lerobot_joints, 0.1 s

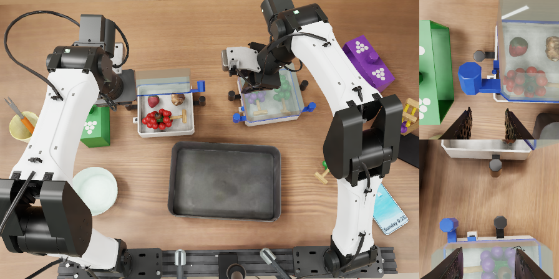R joints 16 127 113 -70 -27 -77, 413 -50 130, -6 46 -89, 100 8 -2, 38. L joints -4 98 83 -62 -1 -7, 365 235 172, 23 0 -97, 7 -100 2, 29. Camera 28 34 902, 30 0 -95, -2 -100 -1
{"right_j1.pos": 16.2, "right_j2.pos": 127.3, "right_j3.pos": 112.6, "right_j4.pos": -70.2, "right_j5.pos": -26.9, "right_j6.pos": -76.9, "right_grip.pos": 39, "left_j1.pos": -4.4, "left_j2.pos": 98.2, "left_j3.pos": 83.4, "left_j4.pos": -61.8, "left_j5.pos": -1.2, "left_j6.pos": -7.0, "left_grip.pos": 30}

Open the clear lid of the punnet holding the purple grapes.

{"right_j1.pos": 16.2, "right_j2.pos": 127.3, "right_j3.pos": 112.6, "right_j4.pos": -70.2, "right_j5.pos": -26.8, "right_j6.pos": -76.9, "right_grip.pos": 39, "left_j1.pos": -7.2, "left_j2.pos": 83.1, "left_j3.pos": 65.4, "left_j4.pos": -48.2, "left_j5.pos": -5.1, "left_j6.pos": -9.8, "left_grip.pos": 29}
